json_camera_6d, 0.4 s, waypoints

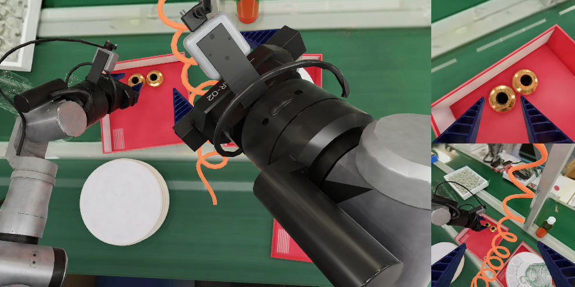R -9 -100 426, -49 -53 69, 74 -67 0, 103. L -214 -163 860, 36 -49 80, 89 43 -14, 54. Camera 852, -10 -12 -99
{"right": {"position": [-0.009, -0.100, 0.426], "rotation": [-0.465, -0.513, -0.722, 0.740, -0.673, 0.001], "gripper": 0.103}, "left": {"position": [-0.214, -0.163, 0.860], "rotation": [0.277, -0.759, -0.589, 0.891, 0.432, -0.139], "gripper": 0.054}}

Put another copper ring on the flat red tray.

{"right": {"position": [-0.009, -0.099, 0.426], "rotation": [-0.465, -0.516, -0.720, 0.738, -0.674, 0.007], "gripper": 0.103}, "left": {"position": [-0.214, -0.162, 0.878], "rotation": [0.271, -0.762, -0.588, 0.893, 0.427, -0.141], "gripper": 0.020}}
